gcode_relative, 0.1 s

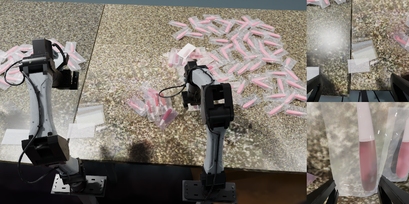R 382 -202 41, 2 -5 -100, 19 -98 5, 56. L 278 312 305, 46 1 -89, 2 -100 0, 98. Camera -357 -56 1102, 58 3 -81, 5 -100 0

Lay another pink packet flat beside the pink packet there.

T1 G91 G1 X0.0 Y0.0 Z0.0 A0.0 B0.0 C0.0 S50.1
